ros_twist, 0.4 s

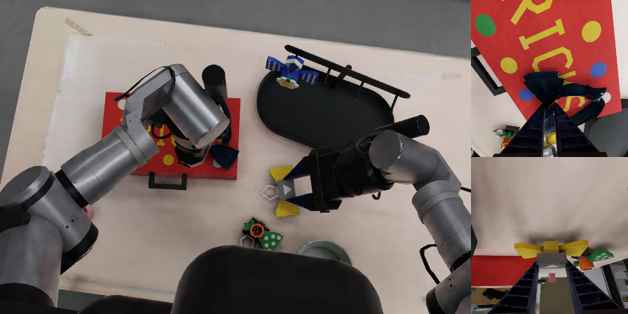R 303 -77 45, -14 56 -82, -97 -25 -1, 40. L 362 103 84, 0 0 -100, 97 -26 0, 16. Camera 137 10 1222, 18 2 -98, 14 -99 0

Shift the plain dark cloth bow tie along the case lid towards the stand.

right_twist: {linear: {x: -0.001, y: -0.001, z: -0.021}, angular: {x: 0.00, y: 0.00, z: 0.00}}
right_gripper: {position: 0.000}
left_twist: {linear: {x: 0.000, y: 0.000, z: 0.000}, angular: {x: 0.00, y: 0.00, z: 0.00}}
left_gripper: {position: 0.009}
